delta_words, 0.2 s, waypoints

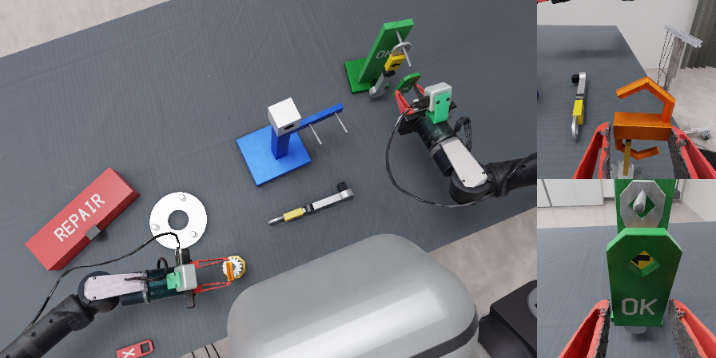R 290 728 355, -29 27 92, 95 0 30, 35. L -84 765 -13, 97 18 16, 16 -3 -99, 36. Camera 919, 0 97 22, 100 0 0

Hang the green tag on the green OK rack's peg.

R left 2 up 14 away 2 tipaway 0 close 35 L right 0 tipaway 0 close 36
